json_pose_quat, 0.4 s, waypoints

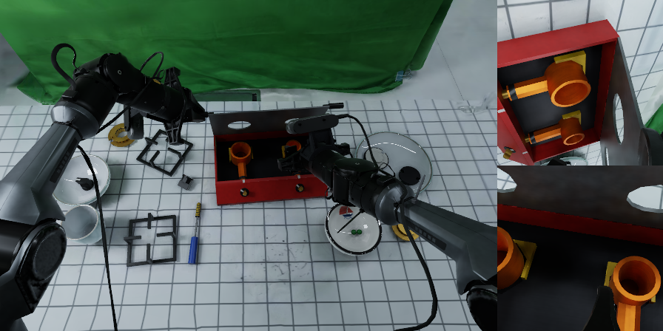R 465 -92 86, 71 21 -68, 28 -96 0, 53. L 498 128 157, 34 -47 -81, 94 9 34, 12. Camera 89 18 676, 49 1 -87, 1 -100 0
{"right": {"position": [0.465, -0.092, 0.086], "rotation": [0.059, -0.906, -0.129, -0.398], "gripper": 0.053}, "left": {"position": [0.498, 0.128, 0.157], "rotation": [0.301, 0.673, 0.674, -0.047], "gripper": 0.012}}

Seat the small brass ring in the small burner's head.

{"right": {"position": [0.436, -0.210, 0.115], "rotation": [0.067, -0.902, -0.165, -0.394], "gripper": 0.075}, "left": {"position": [0.426, 0.120, 0.101], "rotation": [0.268, 0.670, 0.686, -0.088], "gripper": 0.000}}
